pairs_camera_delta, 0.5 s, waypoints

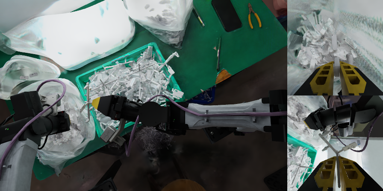R -135 22 529, -97 -21 12, -9 -16 -98, 4. L -294 93 669, -2 2 100, 98 -21 2, 11. Camera 749, 0 -17 -99

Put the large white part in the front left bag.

R: position x=+0 y=+0 z=+0 rotation rx=+0.0 ry=+0.1 rz=+0.0 grip=-4 | L: position x=-2 y=+7 z=+8 rotation rx=-2.3 ry=+0.0 rz=-0.6 grip=-11
